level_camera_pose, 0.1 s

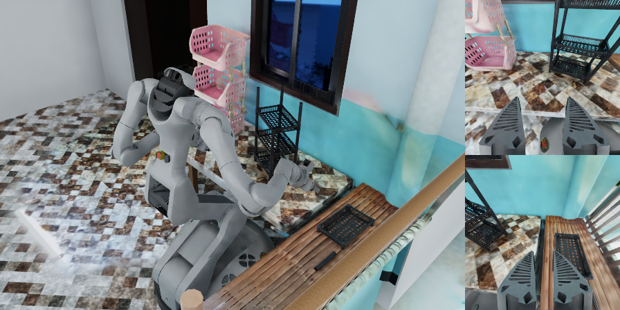R 383 1235 1525, 48 70 52, 73 0 -68, 49. L -100 1280 1912, 50 70 50, 71 0 -71, 119. Base. Camera 1469, 0 56 83, 100 0 0
R596809631548570552573500432049 L475820728550570550571500429119 B500500500

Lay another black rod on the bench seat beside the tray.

R593802643554561558574500432050
